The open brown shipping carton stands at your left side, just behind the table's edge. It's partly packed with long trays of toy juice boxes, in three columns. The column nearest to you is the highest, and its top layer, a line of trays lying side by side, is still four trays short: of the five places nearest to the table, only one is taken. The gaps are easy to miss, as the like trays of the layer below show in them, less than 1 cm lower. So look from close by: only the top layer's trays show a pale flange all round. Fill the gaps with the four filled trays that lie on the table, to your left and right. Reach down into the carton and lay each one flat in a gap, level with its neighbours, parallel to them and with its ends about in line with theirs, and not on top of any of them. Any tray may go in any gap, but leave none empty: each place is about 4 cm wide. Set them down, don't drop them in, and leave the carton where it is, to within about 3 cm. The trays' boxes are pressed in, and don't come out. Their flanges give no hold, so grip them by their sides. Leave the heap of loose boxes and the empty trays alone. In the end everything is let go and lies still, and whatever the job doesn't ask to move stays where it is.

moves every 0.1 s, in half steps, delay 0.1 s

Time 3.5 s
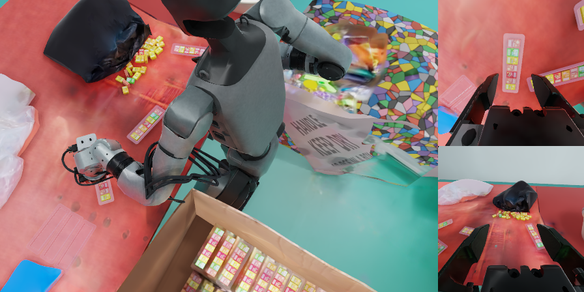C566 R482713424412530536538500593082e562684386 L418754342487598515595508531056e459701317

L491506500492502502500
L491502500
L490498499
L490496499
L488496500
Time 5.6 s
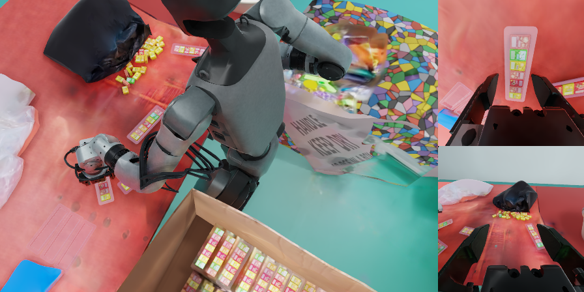C566 R482713424412530536538500593082e562684386 L415763341487599501596512527055e456703325

L504504503500502500463
L505504502499500498467
L504502500499500498480
L504502500499500498488
L505502502501502497488
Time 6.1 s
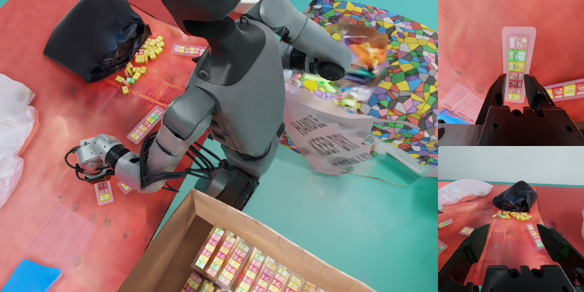C566 R482713424412530536538500593082e562684386 L415764341487599501596512527029e456703325

L503502501500500500488
L503490501
L504478500
L501458502
L496446500
L496460500
L498480501
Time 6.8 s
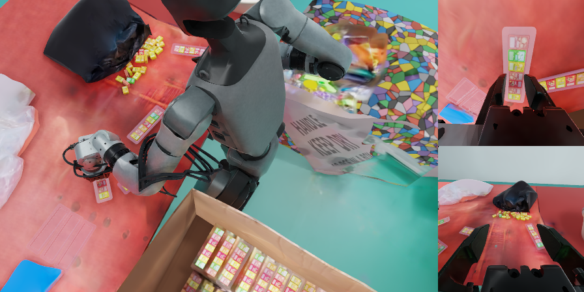C566 R482713424412530536538500593082e562684386 L415758341487599501596512526029e455702323

L498494501
L496496497
L496496497
L495496498
L495496498
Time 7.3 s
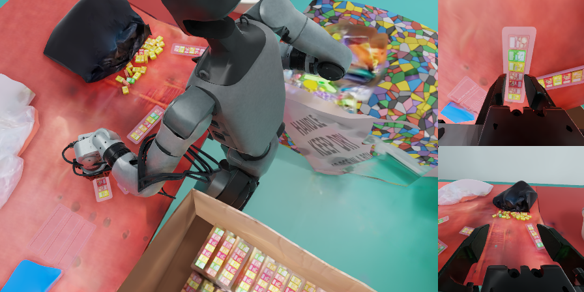C566 R482713424412530536538500593082e562684386 L416757341488599501596512526029e455701322

L497496499
hold
hold
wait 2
L502486495509494495490
L504470491517488493490
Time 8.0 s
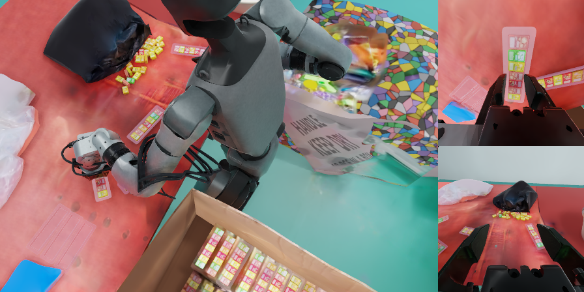C566 R482713424412530536538500593082e562684386 L415756341487599501596512527029e455700321

L513450482525480488490
L521440479532474487490
L524432466533470486490
L527430462532468484490
L530428456531468485490
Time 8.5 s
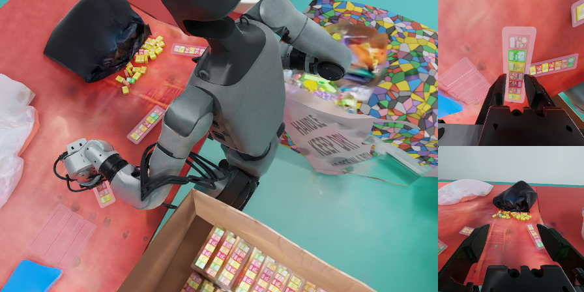C566 R482713424412530536538500593082e562684386 L419746334495599515590498544029e458696313

L534428454528466484490
L537430452526464485490
L536430450524464486490e535448453
L539434451523462485490e536446454
L539432455523462485490
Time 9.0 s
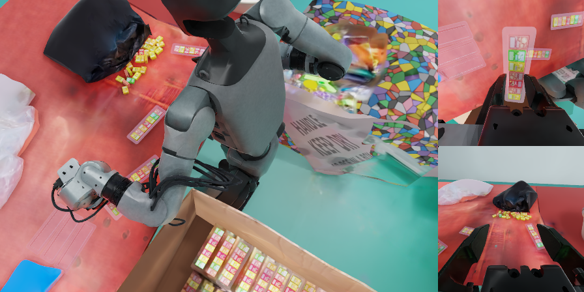C566 R482713424412530536538500593082e562684386 L429732321501596530574479564029e466688302

L539436460522460486490
L539438455517460486490
L542442456514458488490
L545444457514458488490
L548448459512458489490
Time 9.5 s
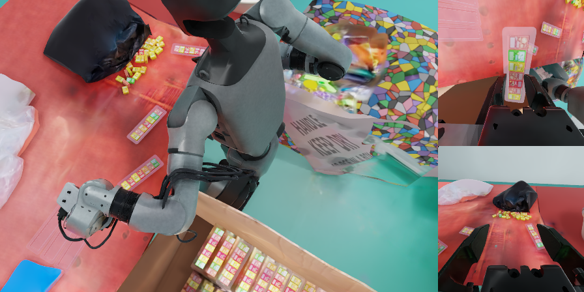C566 R482713424412530536538500593082e562684386 L439720311502592539549465579029e474677295

L551452460510458490490
L536466473508468493490
L540474473506470494490
L551478469503466494490
L551482469502470495490
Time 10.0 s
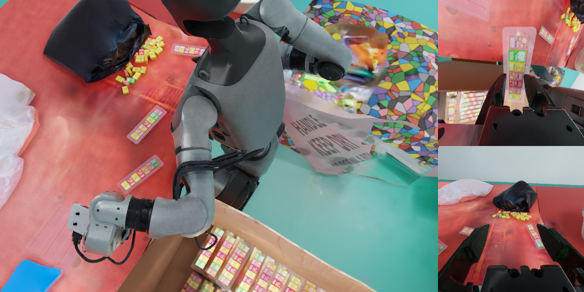C566 R482713424412530536538500593082e562684386 L449712304499590543526459587029e484669293

L551486472498470497490
L560490469496468493490
L555494472496470493490e551472508
L556500473494470494490e551476513
L562508475493466495490
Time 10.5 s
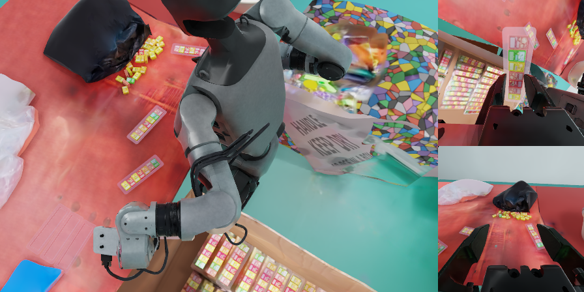C566 R482713424412530536538500593082e562684386 L461710298494592539504461592029e496666294

L553508475493472495490
L554516477492472493490
L560526471489468492490
L555524476491470491490
L553532475488472491490
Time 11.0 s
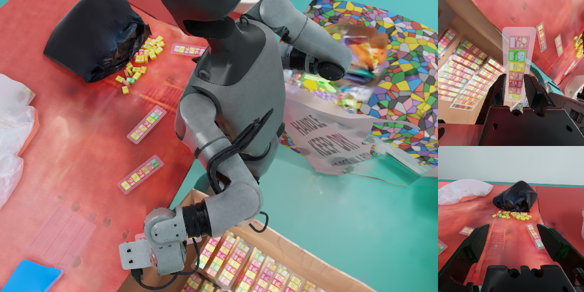C566 R482713424412530536538500593082e562684386 L472714293488594532483466592029e505667298

L555542476488470491490
L553542480492470493490
L550546479491472491490
L554554477490470490490
L554554474488470491490
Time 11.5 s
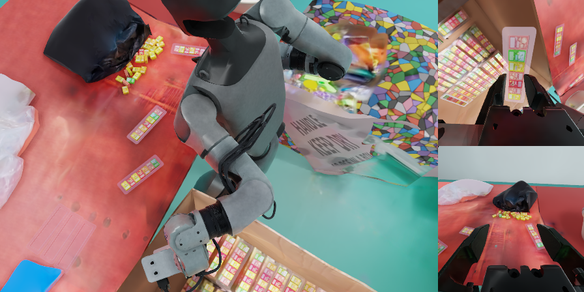C566 R482713424412530536538500593082e562684386 L480724290486596524465473590029e511673302

L556558473486470487490
L553558473484472488490
L553558475485472490490e515524523
L544536480488480491490e513506516
L531528490494484494490
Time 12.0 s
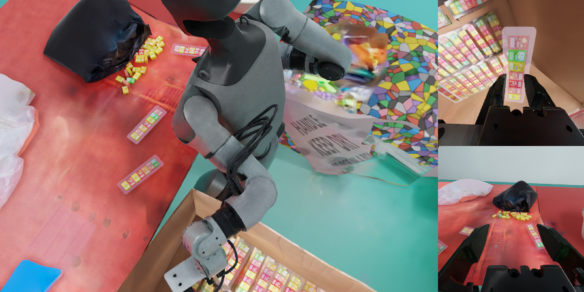C566 R482713424412530536538500593082e562684386 L488737286487599512447483583029e514682308

L529526491494484494490
L530528492494484494490
L532522491493486495490
L530516488493488495490
L527512487494488494490
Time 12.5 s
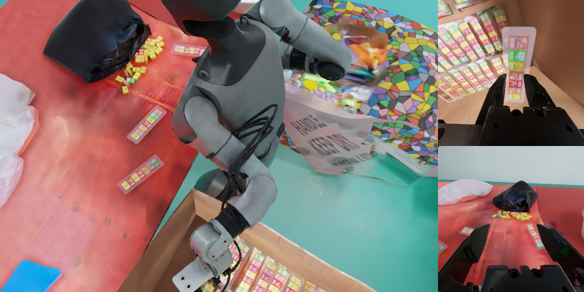C566 R482713424412530536538500593082e562684386 L490744286488599508441486579029e514686310

L524508486494490494490
L525506488495492496490e510488501
L525506491495492496490e511484503
L521506497498492497490
L517508497498492497490
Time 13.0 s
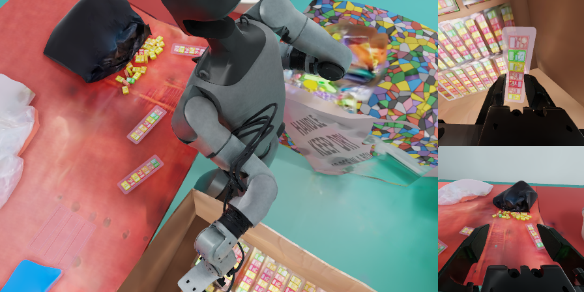C566 R482713424412530536538500593082e562684386 L492747284489599504437490577029e515686311

L519504496498492497490
L517500497499494498490
L519496496
L516496496
L519494496
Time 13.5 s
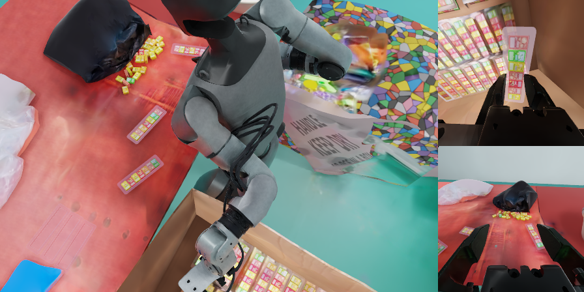C566 R482713424412530536538500593082e562684386 L492748284489599503436490576029e515687311

L519494496
L512496498
L506500499
L504500500
hold
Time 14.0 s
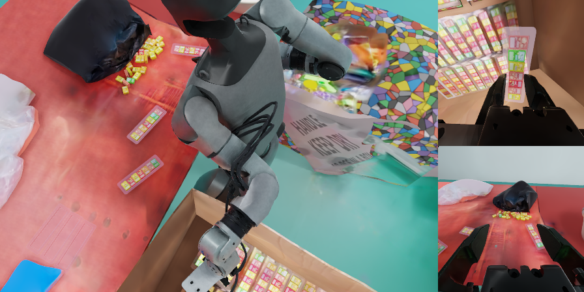C566 R482713424412530536538500593082e562684386 L494748284490599503435491575029e515686311

hold
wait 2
L511512491501496493490
L523524480503494485490
L542542472502488478490
L556552469500486475490
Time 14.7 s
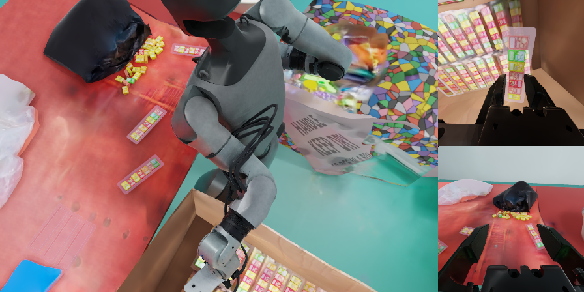C566 R482713424412530536538500593082e562684386 L496750282494600504433493574029e514687310

L548542480498488480490
L551542481495490482490
L557546484490488483490
L557548484490488483490
L559548487487488484490
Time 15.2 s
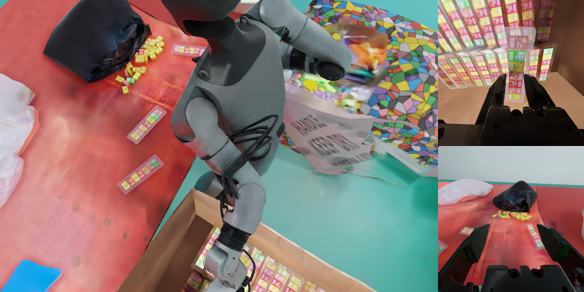C566 R482713424412530536538500593082e562684386 L506760279506600502425503566029e509690308

L562548493485488485490
L556546494484490488490
L544530494487492489490
L537524496488496491490
L531522501490496494490
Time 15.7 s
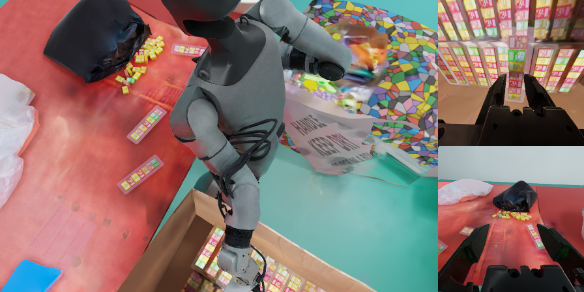C566 R482713424412530536538500593082e562684386 L516769278514599494420515559029e507695311

L525522504491498496490
L522518502493498495490
L517516502493500495490
L514512501495500496490
L511510499495500496490
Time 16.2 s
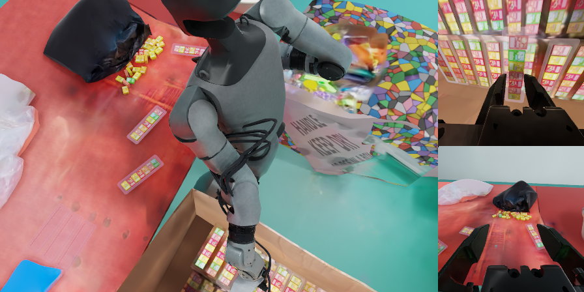C566 R482713424412530536538500593082e562684386 L521774279516598489419520555029e507697313

L512508500
L509508500496500497490
L509508500
L506508499496500497490
L505506502
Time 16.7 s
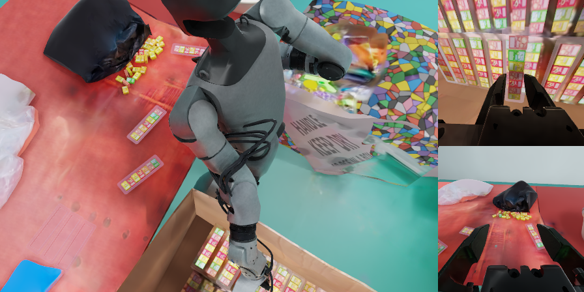C566 R482713424412530536538500593082e562684386 L523775279517598486419522554029e506698313

hold
hold
hold
L504508503498504497490
L504514503496504493490
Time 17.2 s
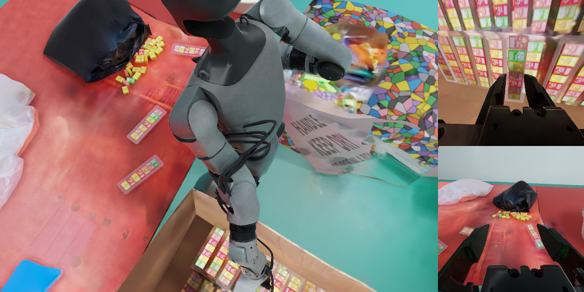C566 R482713424412530536538500593082e562684386 L523776279518597485419523553029e505698313

L505514502496504493490
L506512503496502493490
L505510497497504495490
L503512501497504495490
L506510503497504495490
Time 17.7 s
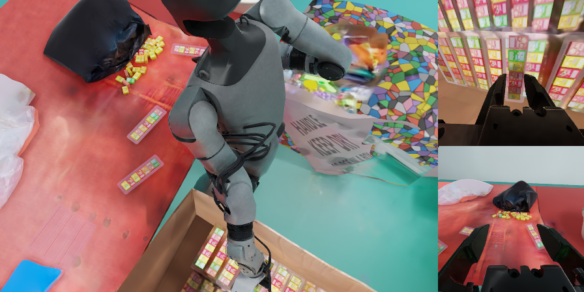C566 R482713424412530536538500593082e562684386 L523779279521596482421527554029e503700313

L505510504498504497490
L504512503
L503508501
L505502502
L507500505
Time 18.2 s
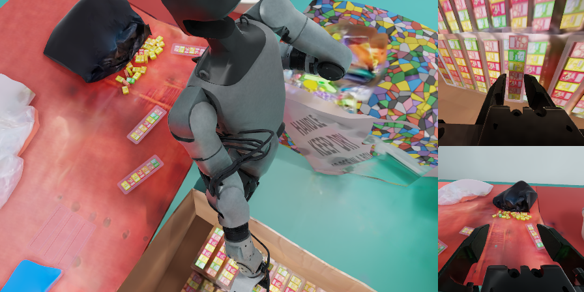C566 R482713424412530536538500593082e562684386 L524781279522596480422529555029e499701312

hold
hold
hold
L503500501501500497514
L501500502501500497507
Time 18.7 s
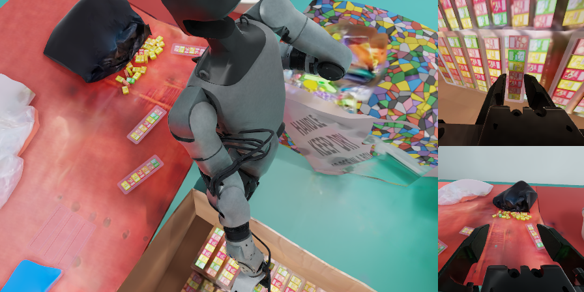C566 R482713424412530536538500593082e562684386 L524781279522596480422529555030e500701312

hold
hold
hold
hold
hold
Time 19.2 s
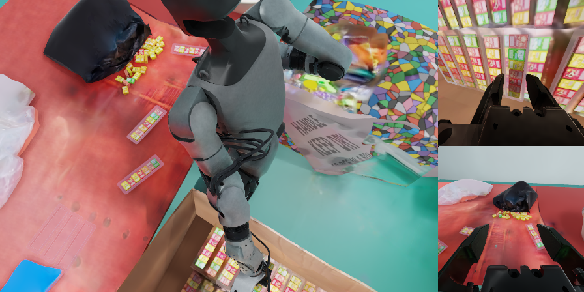C566 R482713424412530536538500593082e562684386 L524781279523595481422530555036e500701313

L500496500
L498494501
L497490502
L490488499
L488480502
L486474503
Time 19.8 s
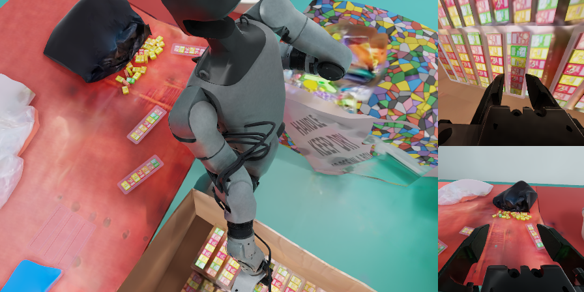C566 R482713424412530536538500593082e562684386 L525779280524595481423531555036e504700314

L478464501512502505500
L467456493524504505500
L453436499535506506511
L445424508543506508511
L430412518542512513516
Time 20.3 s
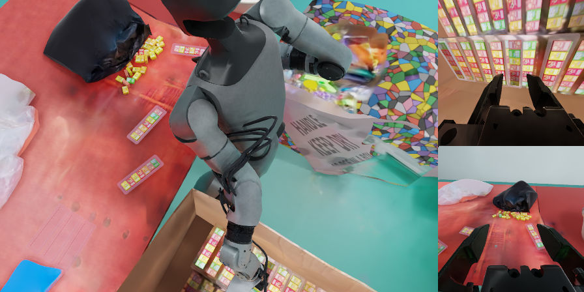C566 R482713424412530536538500593082e562684386 L520768279522597493424522561042e509695312

L418406525538516520510
L413406537532520525506
L404404537526524531500
L405406544519526535500
L405404544514528538500
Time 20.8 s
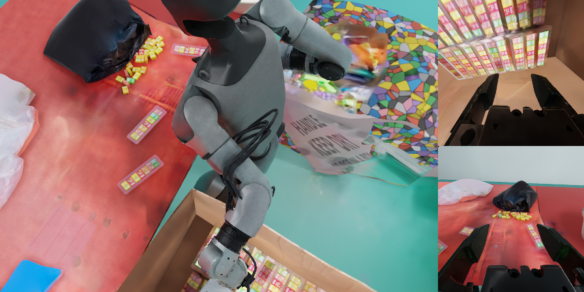C566 R482713424412530536538500593082e562684386 L505747283510598514433496574056e512682306

L408408544508528539500
L411410545506528540500
L413414549502528540500e519462510
L414416548499530539500e517466509
L412422556497528540500
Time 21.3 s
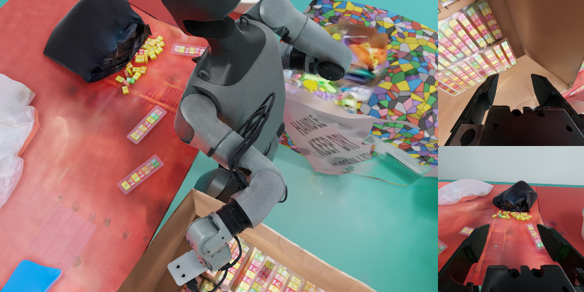C566 R482713424412530536538500593082e562684386 L489729293488597520453477585056e517673307

L411428559496528541500
L418440557494524538500
L423452555494522535500
L433464549496518530500
L433480549496514530500e507486505
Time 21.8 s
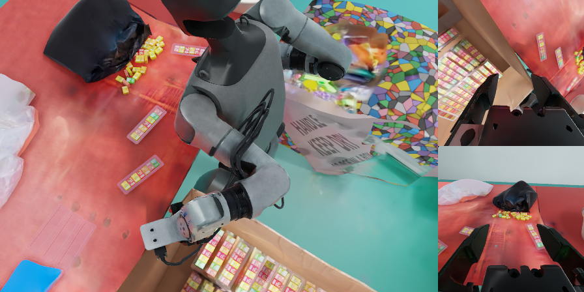C566 R482713424412530536538500593082e562684386 L473717304469593521476471593056e518671308

L431496552494512531500e505488504
L427506559496512530500
L428518561498508526500
L434526558499504523500
L442528553501502518500e484536493
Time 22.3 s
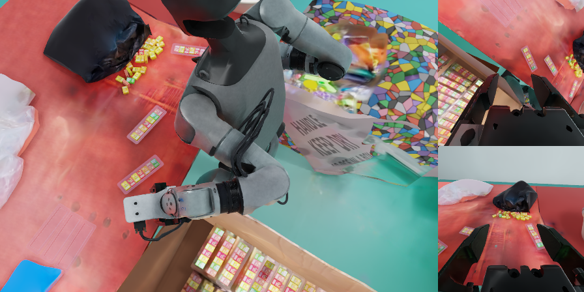C566 R482713424412530536538500593082e562684386 L459719315454587520489472595056e518673308

L449532552501498511500e478534489
L450538551499494507500
L460532543503492505500
L467536544503488501500
L469542547503486494500
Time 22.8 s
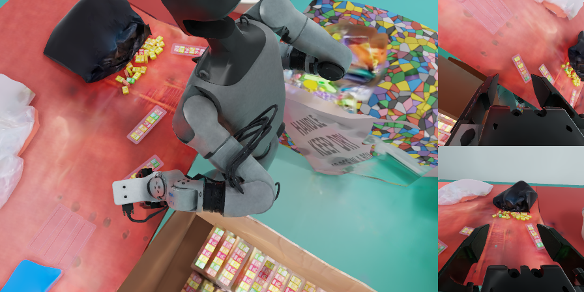C566 R482713424412530536538500593082e562684386 L449727325449583520487470594056e512683307

L473532542504488495500e469538499
L481538540503486489500e469536501
L482548542505480484500
L483540539505482488500
L490546540504480482500
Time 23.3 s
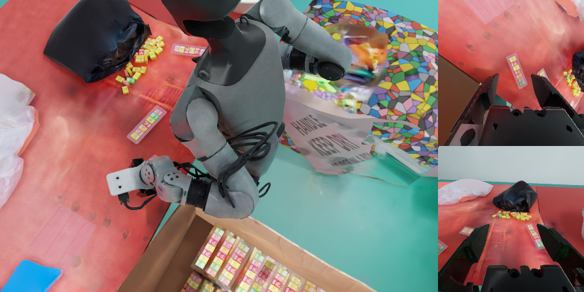C566 R482713424412530536538500593082e562684386 L444736335453587517475469592056e505694308

L491552542502476476500
L487542539504482482500
L495540532500482479500
L494538531498484480500
L490536535501484481500
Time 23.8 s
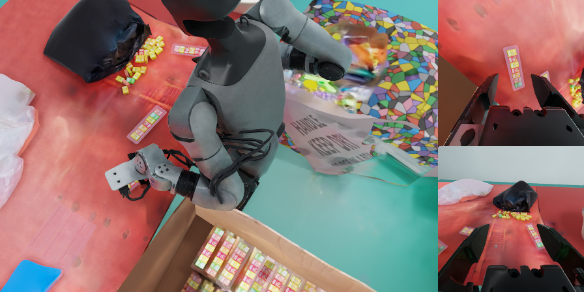C566 R482713424412530536538500593082e562684386 L443746343465593512458473587056e498704315

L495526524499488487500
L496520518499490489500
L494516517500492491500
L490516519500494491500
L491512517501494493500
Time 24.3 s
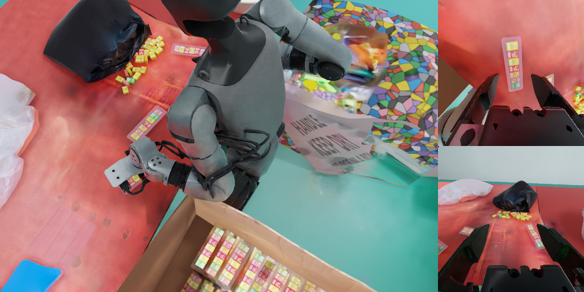C566 R482713424412530536538500593082e562684386 L443752347476597508448480583056e494709321

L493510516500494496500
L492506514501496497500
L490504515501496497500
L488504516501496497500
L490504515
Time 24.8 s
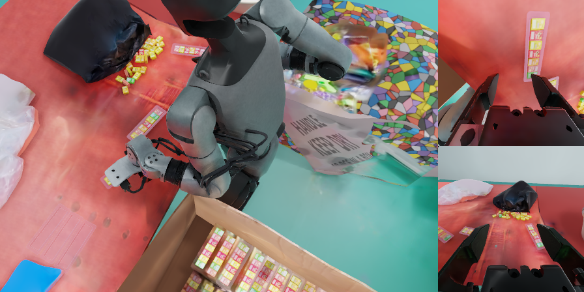C566 R482713424412530536538500593082e562684386 L443755348482598505444485581056e491710323

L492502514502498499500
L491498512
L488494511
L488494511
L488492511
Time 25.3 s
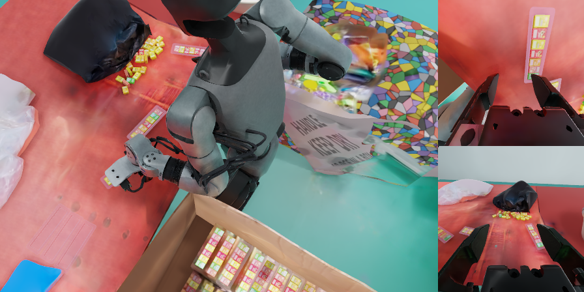C566 R482713424412530536538500593082e562684386 L443757349485599504442488581056e490711325

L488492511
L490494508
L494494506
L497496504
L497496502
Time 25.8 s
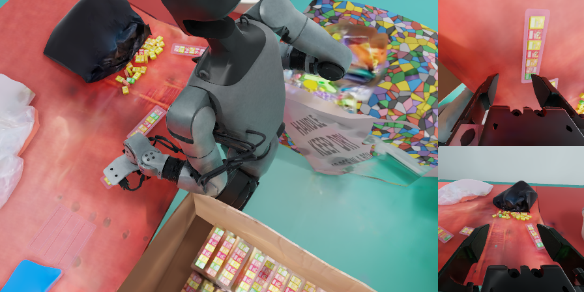C566 R482713424412530536538500593082e562684386 L442756350483598505443486581056e490711325

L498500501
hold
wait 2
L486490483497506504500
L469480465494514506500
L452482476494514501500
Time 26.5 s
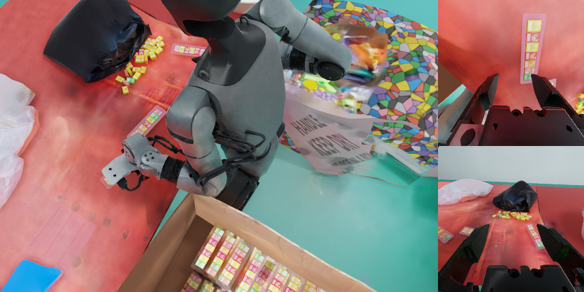C566 R482713424412530536538500593082e562684386 L440755348481598504444486582056e488711324

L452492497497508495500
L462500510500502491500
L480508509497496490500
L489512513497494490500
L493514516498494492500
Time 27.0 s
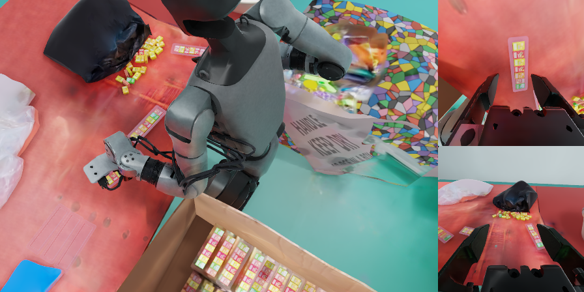C566 R482713424412530536538500593082e562684386 L431753349484599504448488584056e478711324

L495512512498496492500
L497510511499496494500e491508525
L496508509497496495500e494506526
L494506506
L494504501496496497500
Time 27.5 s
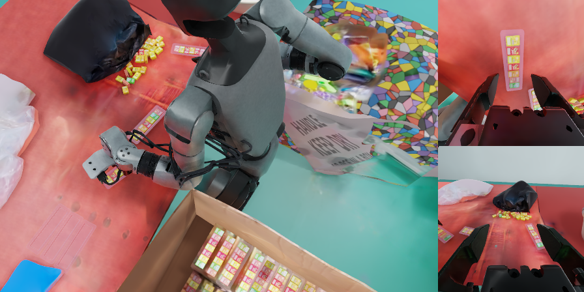C566 R482713424412530536538500593082e562684386 L430755353488599504444490583056e476712329

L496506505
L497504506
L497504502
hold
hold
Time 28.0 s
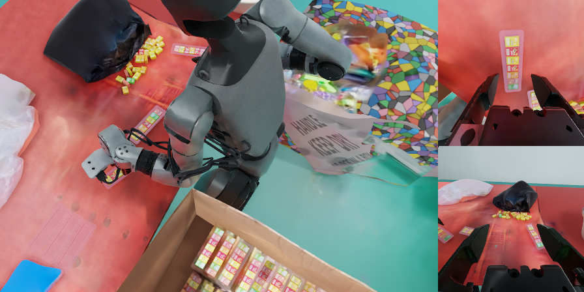C566 R482713424412530536538500593082e562684386 L430756354489599503443492582056e475713330

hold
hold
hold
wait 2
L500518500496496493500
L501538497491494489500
